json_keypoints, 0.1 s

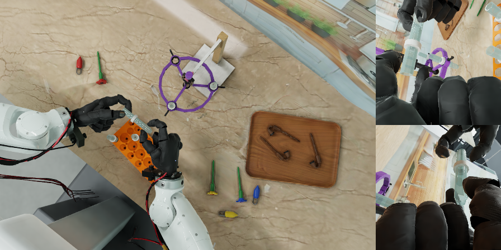R 372 28 222, -1 97 26, -100 -1 0, 13, tips -22 -120 186, -7 -146 194, -24 -119 109, -11 -114 98, 0 -120 88. L 369 98 214, 44 -86 25, 50 0 -87, 30, tips -44 132 201, -34 165 195, -32 128 106, -16 126 95, -5 130 83. Camera 352 -123 1292, 9 6 -99, 61 -79 0
{"right": {"points": [372.6, -87.6, 190.8, 388.2, 28.4, 222.0, 354.9, 28.1, 222.0], "thumb": [-22.5, -120.2, 185.6], "index": [-6.8, -145.6, 193.7], "middle": [-24.1, -119.1, 108.5], "ring": [-11.2, -113.6, 98.4], "little": [0.0, -120.3, 88.3]}, "left": {"points": [316.4, 201.9, 183.9, 381.3, 98.2, 192.2, 356.2, 98.2, 235.9], "thumb": [-44.3, 132.4, 200.7], "index": [-34.3, 164.9, 194.9], "middle": [-32.1, 128.1, 105.6], "ring": [-15.8, 126.0, 95.0], "little": [-5.2, 130.3, 83.1]}}

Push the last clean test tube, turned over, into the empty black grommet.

{"right": {"points": [372.9, -87.8, 191.1, 381.8, 28.2, 222.1, 361.8, 28.0, 222.2], "thumb": [-22.6, -120.4, 185.5], "index": [-6.8, -145.7, 193.8]}, "left": {"points": [319.8, 195.8, 187.5, 385.2, 92.2, 195.3, 359.1, 92.3, 240.4], "thumb": [-43.8, 132.3, 200.8], "index": [-33.9, 164.3, 194.7]}}
